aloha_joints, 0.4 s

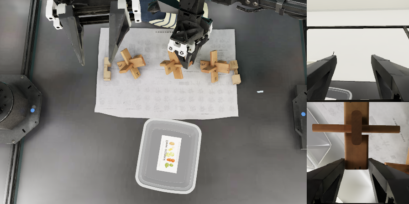R joints -32 27 -5 31 85 -6, 129 -56 104, -57 6 -82, 68 -53 -51, 27. L joints 36 9 2 -84 120 104, 30 122 380, -100 -9 1, -9 100 -3, 41. Camera -141 14 790, 22 3 -98, 3 -100 -2
[0.630, 0.162, 0.039, -1.470, 2.098, 1.821, 0.67, -0.559, 0.473, -0.089, 0.546, 1.490, -0.112, 0.45]

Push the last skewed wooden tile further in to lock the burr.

[0.629, 0.177, 0.027, -1.473, 2.078, 1.807, 0.68, -0.584, 0.535, -0.133, 0.593, 1.511, -0.098, 0.00]
